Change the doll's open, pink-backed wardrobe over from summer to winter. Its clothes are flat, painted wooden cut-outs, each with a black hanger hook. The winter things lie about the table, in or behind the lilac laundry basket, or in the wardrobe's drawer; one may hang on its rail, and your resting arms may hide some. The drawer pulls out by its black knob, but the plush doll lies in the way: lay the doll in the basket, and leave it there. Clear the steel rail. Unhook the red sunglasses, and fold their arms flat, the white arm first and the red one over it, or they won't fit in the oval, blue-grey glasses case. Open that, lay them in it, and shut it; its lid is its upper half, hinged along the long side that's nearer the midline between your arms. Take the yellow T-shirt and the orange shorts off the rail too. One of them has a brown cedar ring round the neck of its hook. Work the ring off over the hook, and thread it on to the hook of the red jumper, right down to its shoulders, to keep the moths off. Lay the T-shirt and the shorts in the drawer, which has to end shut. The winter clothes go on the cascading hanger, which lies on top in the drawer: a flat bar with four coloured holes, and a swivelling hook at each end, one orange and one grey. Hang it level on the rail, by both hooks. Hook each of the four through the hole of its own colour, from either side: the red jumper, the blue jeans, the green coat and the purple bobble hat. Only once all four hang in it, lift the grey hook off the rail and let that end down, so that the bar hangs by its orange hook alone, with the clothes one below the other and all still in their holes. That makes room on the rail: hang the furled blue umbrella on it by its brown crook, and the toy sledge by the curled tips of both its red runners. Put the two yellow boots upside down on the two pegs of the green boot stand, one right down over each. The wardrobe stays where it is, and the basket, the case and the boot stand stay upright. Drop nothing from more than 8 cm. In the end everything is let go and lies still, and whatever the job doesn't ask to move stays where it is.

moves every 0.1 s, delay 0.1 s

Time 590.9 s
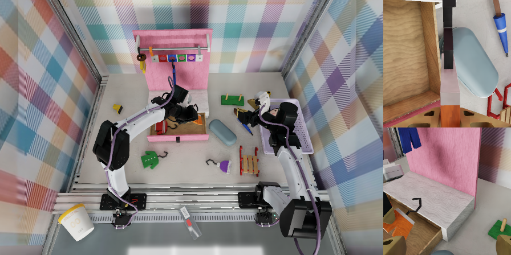C560 R548666372438522575578506563062 L502703377557579520582443495010

R501478503508499498500 L502507492493506500492
R501478504508499498500 L501505491494505500492
R501478504508499498500 L501504493496504500492
R501478504508499498500 L500504494496504500492
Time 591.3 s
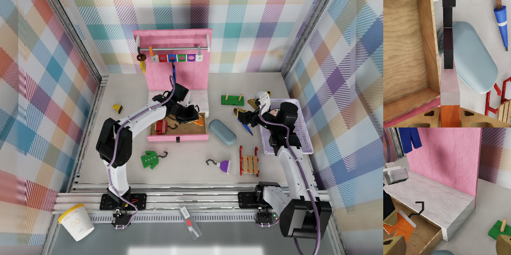C560 R548666372438521575578505563062 L503704376559580515581441495010

R501478504508499498500 L500504495497503500492
R501478504508499498500 L500504495497503501492
R501481503507499499500 L500504495496503501492
R500488502504499499500 L500504495496503501492
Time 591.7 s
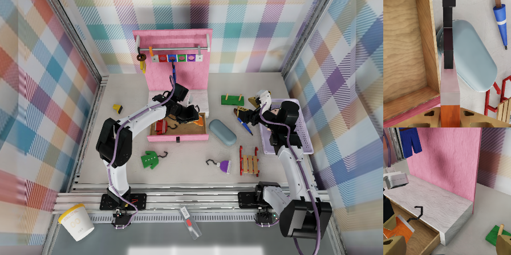C560 R549661372438519576577502563062 L503704376559579514581441494009

R500495502 L500504495497503501492
R500496502 L500505495497503501492
R500497502 L500505495497503501492
R500498502 L500505495496503501492
